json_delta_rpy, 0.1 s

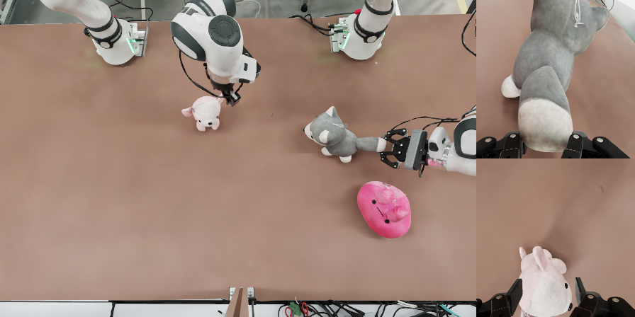R 354 -46 225, -18 -8 -98, 76 63 -19, 66. L 486 493 89, -44 -66 -61, -88 19 43, 42. Camera 875 27 1041, -34 -3 -94, 0 100 -3

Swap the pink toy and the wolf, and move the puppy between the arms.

{"right": {"position": {"x": -7.7, "y": 1.4, "z": -3.6}, "rotation": {"roll": -0.6, "pitch": -1.0, "yaw": 2.4}, "grip": 0.75}, "left": {"grip": 0.04}}
